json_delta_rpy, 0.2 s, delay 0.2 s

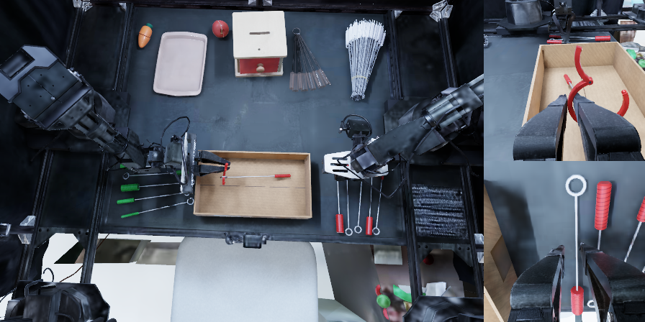R -146 -233 48, -3 2 -100, -1 -100 -2, 13. L -139 75 94, 0 -100 -10, -100 0 1, 5. Camera -312 20 831, 25 2 -97, 4 -100 -1

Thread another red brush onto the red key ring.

{"right": {"position": {"x": 0.1, "y": 0.0, "z": 0.3}, "rotation": {"roll": 0.0, "pitch": 0.1, "yaw": 0.1}, "grip": 0.22}, "left": {"grip": 0.00}}
